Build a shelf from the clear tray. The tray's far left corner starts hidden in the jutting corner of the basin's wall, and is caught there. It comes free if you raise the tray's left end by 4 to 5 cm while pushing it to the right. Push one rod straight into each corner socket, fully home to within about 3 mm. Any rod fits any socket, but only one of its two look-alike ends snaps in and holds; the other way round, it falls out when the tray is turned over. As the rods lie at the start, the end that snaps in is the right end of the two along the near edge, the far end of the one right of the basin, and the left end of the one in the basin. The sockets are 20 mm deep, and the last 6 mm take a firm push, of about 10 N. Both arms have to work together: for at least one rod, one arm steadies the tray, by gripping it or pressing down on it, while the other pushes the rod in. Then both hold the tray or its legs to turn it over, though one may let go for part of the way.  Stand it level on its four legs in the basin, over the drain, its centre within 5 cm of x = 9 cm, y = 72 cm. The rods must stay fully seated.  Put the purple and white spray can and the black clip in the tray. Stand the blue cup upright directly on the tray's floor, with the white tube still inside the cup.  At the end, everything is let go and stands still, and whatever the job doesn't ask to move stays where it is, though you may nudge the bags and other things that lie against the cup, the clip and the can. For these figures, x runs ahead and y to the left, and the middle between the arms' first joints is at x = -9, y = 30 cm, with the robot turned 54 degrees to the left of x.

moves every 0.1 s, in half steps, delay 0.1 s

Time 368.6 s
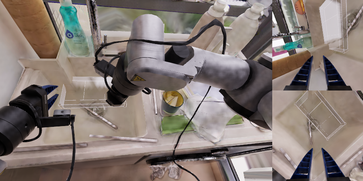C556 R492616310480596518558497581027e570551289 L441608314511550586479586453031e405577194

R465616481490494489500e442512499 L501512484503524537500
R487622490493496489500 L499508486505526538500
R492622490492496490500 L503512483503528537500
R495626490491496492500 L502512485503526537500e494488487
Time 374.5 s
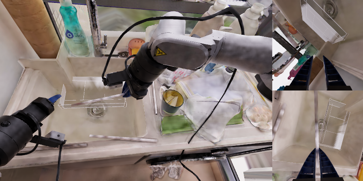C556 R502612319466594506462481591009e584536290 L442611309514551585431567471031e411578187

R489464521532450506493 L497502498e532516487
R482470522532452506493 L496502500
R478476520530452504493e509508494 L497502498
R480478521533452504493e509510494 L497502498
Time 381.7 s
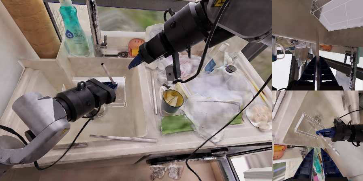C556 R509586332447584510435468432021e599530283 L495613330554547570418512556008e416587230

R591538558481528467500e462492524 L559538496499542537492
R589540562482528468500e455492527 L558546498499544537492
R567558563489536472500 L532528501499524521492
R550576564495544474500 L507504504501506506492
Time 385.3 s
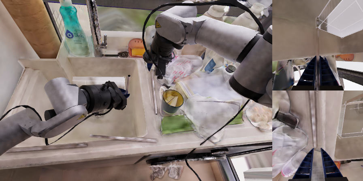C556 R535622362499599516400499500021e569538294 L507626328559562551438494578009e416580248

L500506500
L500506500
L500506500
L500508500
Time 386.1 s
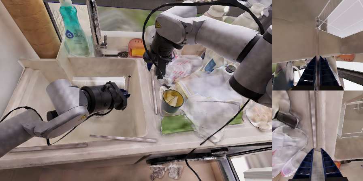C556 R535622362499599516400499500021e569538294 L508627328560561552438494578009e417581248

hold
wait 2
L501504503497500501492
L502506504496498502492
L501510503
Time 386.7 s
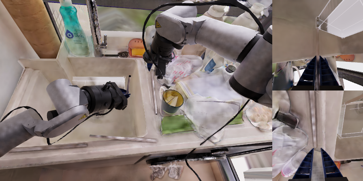C556 R535622362499599516400499500021e569538294 L508627329560561552438494578009e417581248

L500500500500500500492
L500500500
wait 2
L500490500
L502480501498500503492
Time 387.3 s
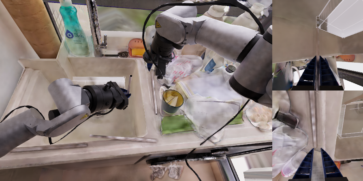C556 R535622362499599516400499500021e569538294 L509627329560562551438495578009e418581248

L497482501
L492486502
L485496498
L487498499
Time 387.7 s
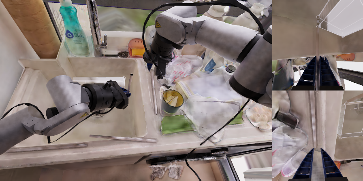C556 R535622362499599516400499500021e569538294 L508625328559563551438494578009e417580249

L493500500
L496502502
hold
hold
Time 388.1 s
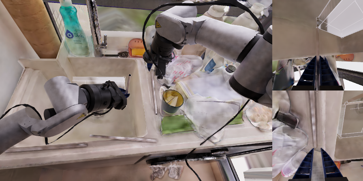C556 R535622362499599516400499500021e569538294 L507626328559563551438494578009e416580248

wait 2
L498502503
L498504503
L501506503
L502504501
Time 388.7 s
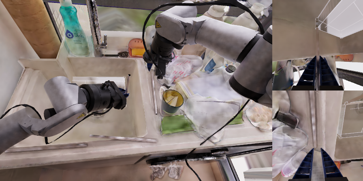C556 R535622362499599516400499500021e569538294 L507627328559563551438494578009e416580248

L503504499
L502504501
L503506499
L503508499
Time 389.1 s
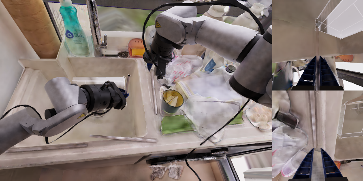C556 R535622362499599516400499500021e569538294 L507627328559563551438494578009e416580248

L503508499
L501512498
L499512497
L500500500500500500492
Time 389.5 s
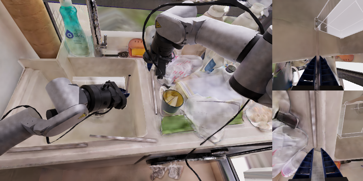C556 R535622362499599516400499500021e569538294 L507627329559562552438494578009e417580248

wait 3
L500504500
L501506503497500501492
L501510503
L500500500
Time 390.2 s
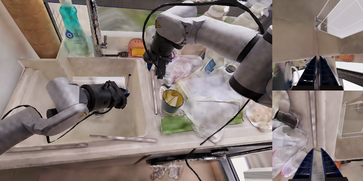C556 R535622362499599516400499500021e569538294 L508627329560562551438495578009e417580249

L500500500500500500492
hold
hold
hold
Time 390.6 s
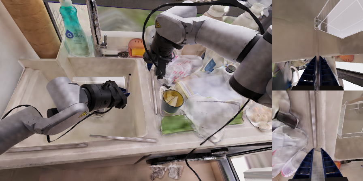C556 R535622362499599516400499500021e569538294 L508627330560562551438495578009e417580249

L500490500
L503480499
L500480496
L499488494
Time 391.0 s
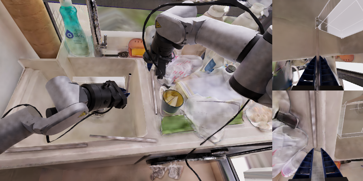C556 R535622362499599516400499500021e569538294 L508625329560562551438495578009e416580249

L494496491
L496498495
L500500500
L501502503
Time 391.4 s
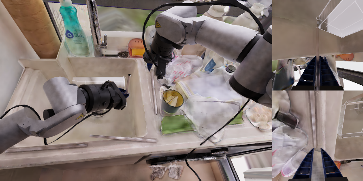C556 R535622362499599516400499500021e569538294 L507626327559562551438495578009e415580248

hold
hold
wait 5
L500502500
L501504503
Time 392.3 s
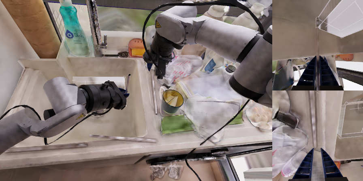C556 R535622362499599516400499500021e569538294 L507626328560562551438495578009e416580248

L499506502
L500506500
L500504500
L500506500
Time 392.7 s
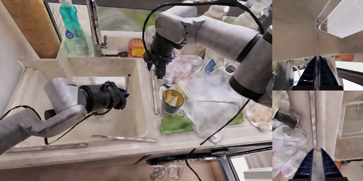C556 R535622362499599516400499500021e569538294 L507627328560562551438495578009e416580248

L500506500
L500508500
L500510500
L500512500
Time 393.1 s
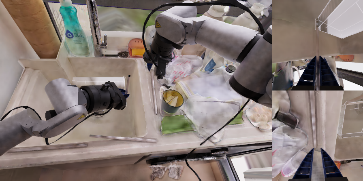C556 R535622362499599516400499500021e569538294 L507627329560561552438494578009e416580248

L500500500
L500500500500500500492
hold
hold
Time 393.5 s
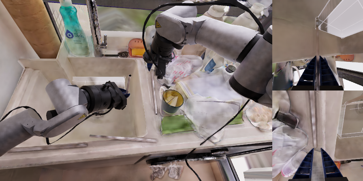C556 R535622362499599516400499500021e569538294 L508627329560561552438494578009e417580248

L502504501499500502492
L502506504495498504492
L500500500500500500492
L500500500500500500492
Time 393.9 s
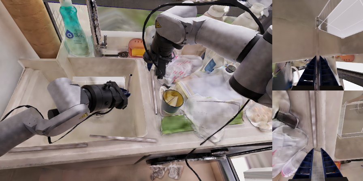C556 R535622362499599516400499500021e569538294 L509627329560561552438494578009e417580249

hold
hold
hold
L500490500
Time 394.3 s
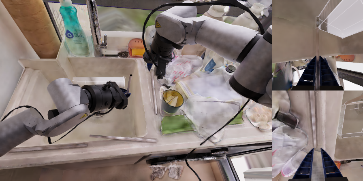C556 R535622362499599516400499500021e569538294 L508627329560561552438495578009e417580249

L502478501498500503492
L497480501
L493486500
L487498494
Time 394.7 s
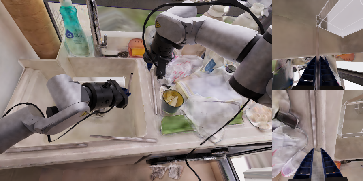C556 R535622362499599516400499500021e569538294 L508625328559563551438494578009e417580249

L491498495
L496500500
L499502502
hold
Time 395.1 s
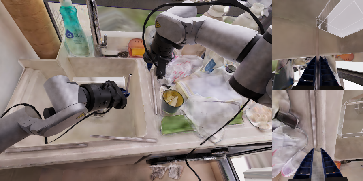C556 R535622362499599516400499500021e569538294 L507625328559563551438494578009e416579249

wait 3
L502500501
L503500502
L503500502
hold
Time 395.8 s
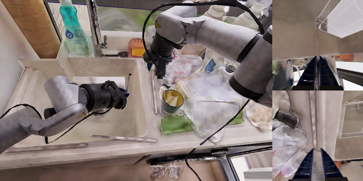C556 R535622362499599516400499500021e569538294 L507626328559563551438495578009e416580249

L501496503
L502496501
L502496501
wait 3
L502500504
L501502506
L501504503
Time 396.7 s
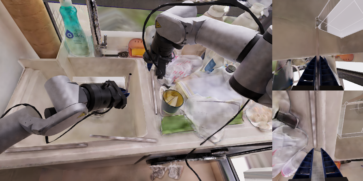C556 R535622362499599516400499500021e569538294 L507626329559563551438494578009e416580249

L502504501
L503506499
L501506498
L500508500
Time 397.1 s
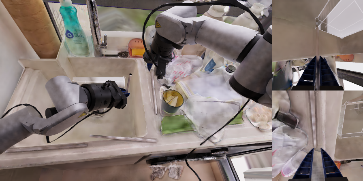C556 R535622362499599516400499500021e569538294 L507626329559563551438494578009e417580249

L500510500
L500512500
L501512498
L499510497
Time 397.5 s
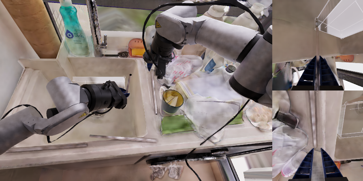C556 R535622362499599516400499500021e569538294 L508627329559562551438494578009e417580249

L498510496
L498510496
L498510496
L500500500500500500492
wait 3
L500504500
L499506502497498501492
L499508502
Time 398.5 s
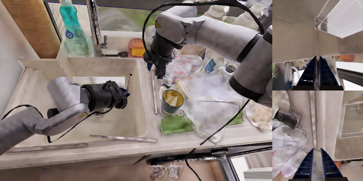C556 R535622362499599516400499500021e569538294 L508627329559562551438494578009e417580249

L497512501
L497512501
L500500500500500500492
L500500500
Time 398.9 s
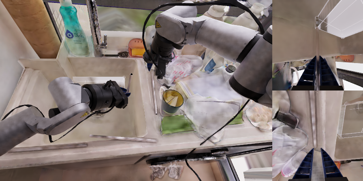C556 R535622362499599516400499500021e569538294 L508628330559562551438495578009e418580249

hold
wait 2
L500488500
L500476500
L497478498
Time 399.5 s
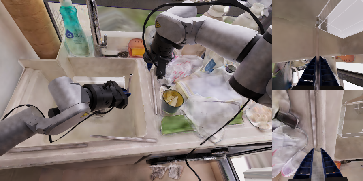C556 R535622362499599516400499500021e569538294 L509626329559562551438495578009e417580249

L491492495
L489500491
L491502492
L495504497
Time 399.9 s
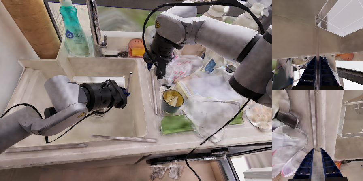C556 R535622362499599516400499500021e569538294 L507625328559562551438494578009e416580249

L497506501
L497506501
L498504499
hold
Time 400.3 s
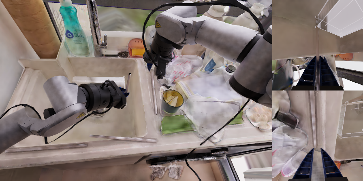C556 R535622362499599516400499500021e569538294 L507625328559562552438494578009e416580248

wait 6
L499500497
L498502496
hold
hold
hold
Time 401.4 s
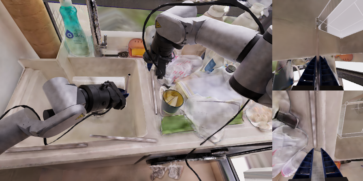C556 R535622362499599516400499500021e569538294 L507626328559562552438495578009e415580248

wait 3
L500500500
L502502501
L502506501
L501506503
L502506501
L502506501
L503506499
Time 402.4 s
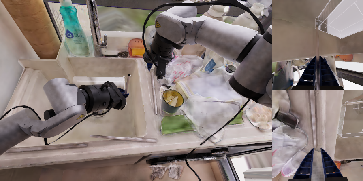C556 R535622362499599516400499500021e569538294 L507627328559562552438494578009e416580248

L500508500
L500508500
L500510500
L501510498
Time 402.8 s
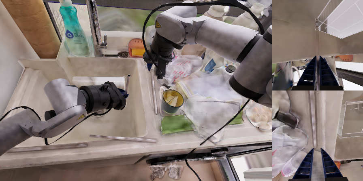C556 R535622362499599516400499500021e569538294 L507627329560561552438494578008e416580247

L499510497
L500500500500500500492
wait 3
L502504501
L502506504496500502492
L501508503
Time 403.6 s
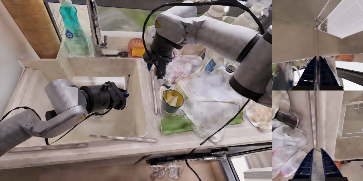C556 R535622362499599516400499500021e569538294 L507627329560561552438494578009e416580248

L500500500500500500492
L500500500
hold
hold
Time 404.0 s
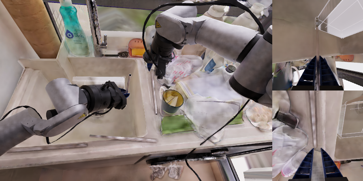C556 R535622362499599516400499500021e569538294 L507627329560561552438494578009e416580248

hold
L502490501499500502492
L502480501496500502492
L498480499
L495486497
L494496494
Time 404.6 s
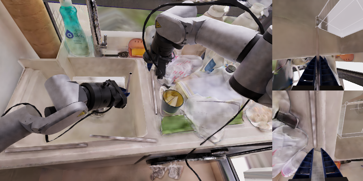C556 R535622362499599516400499500021e569538294 L507625328559563551438495579009e416579249

L497502498
L497504501
hold
hold
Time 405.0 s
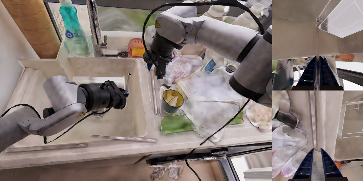C556 R535622362499599516400499500021e569538294 L507626328559563551438495578009e415579248

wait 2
L501500503
L501500506
L502498504
L503496502
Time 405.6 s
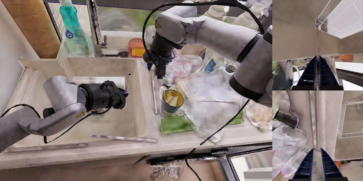C556 R535622362499599516400499500021e569538294 L506626328559563551438495578009e416579249

L504496500
L504496500
L504496500
L503496502
L503496502
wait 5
L501502498
L501506498
L501508498
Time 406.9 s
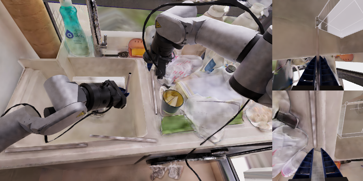C556 R535622362499599516400499500021e569538294 L507626328559563551438495578009e416579249

L499508497
L499506497
L498506499
L500508500
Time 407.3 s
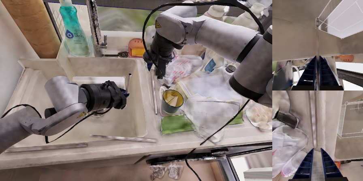C556 R535622362499599516400499500021e569538294 L507627328559563551438495578009e416580249

L500510500
L500510500
L498512499
L498510496
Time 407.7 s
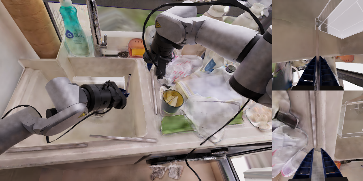C556 R535622362499599516400499500021e569538294 L507628329559562551438495578009e417580249

L500500500500500500492
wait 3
L500504500
L500506500
L500510500
L497512501
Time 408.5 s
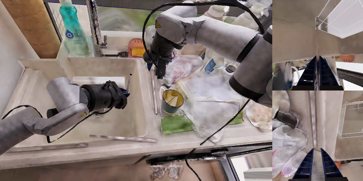C556 R535622362499599516400499500021e569538294 L508628329560561551438495578009e417580249

L500500500
L500500500500500500492
hold
hold
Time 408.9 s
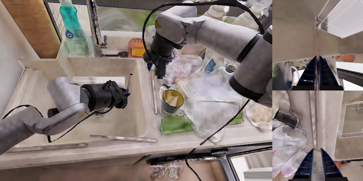C556 R535622362499599516400499500021e569538294 L508627330560562551438495578009e417580249

hold
L501490498
L501480498499498502492
L497482498
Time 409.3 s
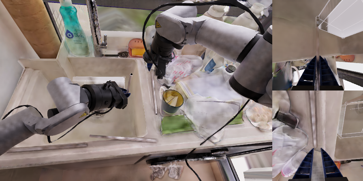C556 R535622362499599516400499500021e569538294 L508627329559562551438495578009e417580249

L495488497
L490498494
L488500493
L492502498
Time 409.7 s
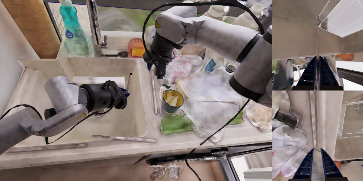C556 R535622362499599516400499500021e569538294 L507625327559562551438495578009e416580248

L496504502
L498502503
hold
hold
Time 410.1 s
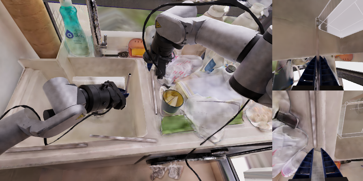C556 R535622362499599516400499500021e569538294 L507626328559562552437495578009e416580248

hold
L500502500
L501504503
L501506503
L502504501
L502504501
L500504500
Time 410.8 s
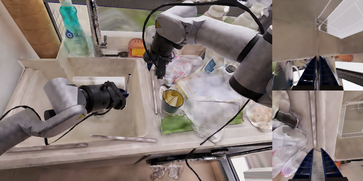C556 R535622362499599516400499500021e569538294 L507627328559562552437495578009e416580248

L500506500
L500508500
L501510498
L501512498
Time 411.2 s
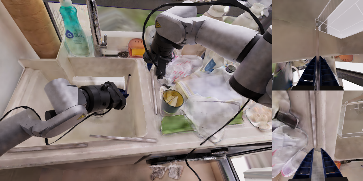C556 R535622362499599516400499500021e569538294 L507628329559562552437494578009e416580247

L499512497
L500500500500500500492
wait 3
L502504501
L503506502498500503492
L501510503
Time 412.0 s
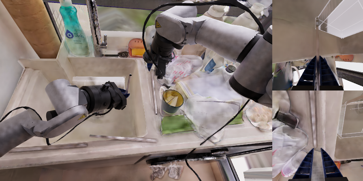C556 R535622362499599516400499500021e569538294 L508628329559561552438494578009e417581248

L500500500500500500492
L500500500
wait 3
L500490500
L502480501498500503492
